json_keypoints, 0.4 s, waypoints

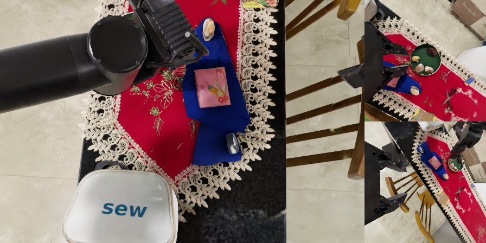R 492 -259 152, 20 27 -94, 82 -58 0, 75. L 516 85 62, 19 12 -98, 54 -84 1, 34. Camera 158 17 846, 30 3 -95, 3 -100 -2
{"right": {"points": [468.6, -291.6, 265.3, 453.8, -231.3, 152.2, 531.1, -286.0, 152.5]}, "left": {"points": [493.1, 70.9, 179.2, 530.3, 62.1, 62.3, 501.1, 107.3, 62.1]}}

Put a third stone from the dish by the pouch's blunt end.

{"right": {"points": [468.7, -291.6, 265.1, 453.7, -231.2, 152.1, 531.1, -286.2, 152.3]}, "left": {"points": [516.4, 92.3, 177.8, 552.8, 85.8, 60.4, 519.7, 128.9, 60.3]}}
